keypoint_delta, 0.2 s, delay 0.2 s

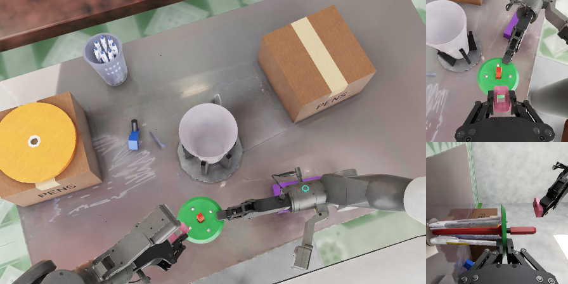R 15 917 117, -98 -1 -21, 1 -100 1, 6. L -63 835 78, 56 71 42, 61 -1 -79, 21. Camera 1045, 0 96 28, 100 0 0

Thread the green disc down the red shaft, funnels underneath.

R500500500500494500500505500 L508500511489501515515500482
